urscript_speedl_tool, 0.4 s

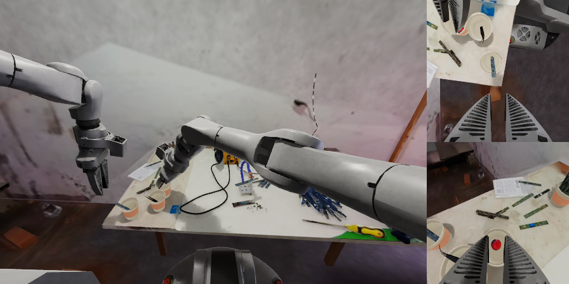R -235 516 609, -48 81 34, 58 0 82, 32. L -397 417 470, -14 99 -1, 9 0 -100, 29. Base. Camera 583, 0 45 89, 100 1 0

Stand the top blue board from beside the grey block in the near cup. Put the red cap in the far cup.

speedl(in_tool([0.003, 0.001, -0.012, -0.01, -0.01, -0.03]), a=5) # right
rq_move(202) # right
speedl(in_tool([0.000, 0.000, 0.000, 0.00, 0.00, 0.00]), a=5) # left
rq_move(192) # left
set_base([0.000, 0.000, 0.000])
